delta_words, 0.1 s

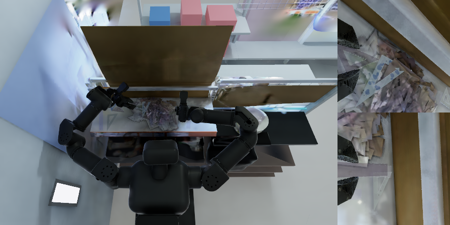R 88 1080 632, 3 79 61, 100 1 -6, 27. L -260 1104 676, 49 83 27, 54 -5 -84, 41. Camera 1161, 0 88 48, 100 0 0

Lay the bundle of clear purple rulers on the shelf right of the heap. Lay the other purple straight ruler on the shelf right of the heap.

R right 38 down 5 near 2 tipaway 0 close 7 L left 32 down 2 near 6 cw 4 tipleft 3 close 22
